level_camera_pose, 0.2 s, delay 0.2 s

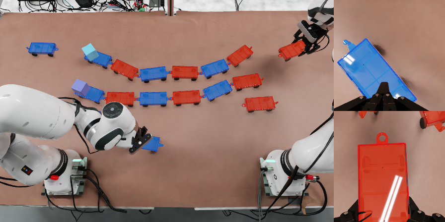R 701 926 694, -19 98 -7, -36 0 93, 72. L -147 982 200, 12 99 -11, -77 3 -63, 0. Camera 1041, -1 94 34, 100 1 0
R675732424481598493464500593072 L463746300512599489423503437000

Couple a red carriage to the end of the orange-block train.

R661728412481598492465501594032 L463748300511599487423500436000
